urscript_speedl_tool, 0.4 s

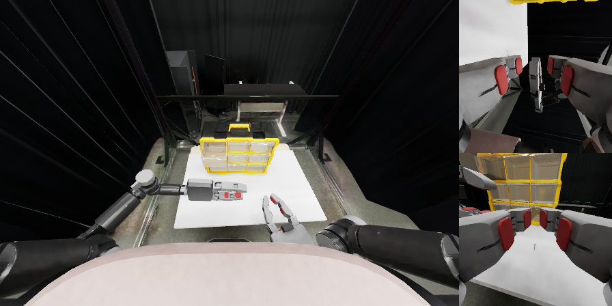R 195 622 258, -26 6 96, 97 0 26, 24. L 69 601 271, 99 15 3, 15 -99 0, 60. Base. Camera 737, 0 75 66, 100 0 0

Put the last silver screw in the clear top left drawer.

speedl(in_tool([-0.070, -0.001, 0.004, 0.00, 0.00, 0.00]), a=5) # right
rq_move(198) # right
speedl(in_tool([-0.001, -0.067, 0.011, 0.00, 0.00, 0.01]), a=5) # left
rq_move(110) # left
set_base([0.000, 0.000, 0.000])
